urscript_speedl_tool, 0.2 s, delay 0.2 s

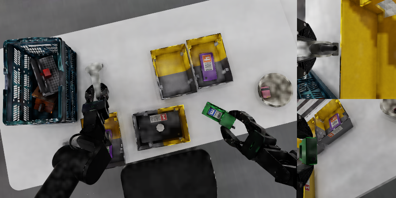R 269 702 6, -31 79 53, -34 43 -84, 50. L -207 795 137, -15 67 73, -98 0 -21, 29. Camera 853, -1 99 12, 100 1 0

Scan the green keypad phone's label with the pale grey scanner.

speedl(in_tool([0.000, 0.000, 0.000, 0.00, 0.00, 0.00]), a=5) # right
rq_move(235) # right
speedl(in_tool([0.019, -0.001, 0.020, 0.00, 0.00, 0.00]), a=5) # left
rq_move(255) # left
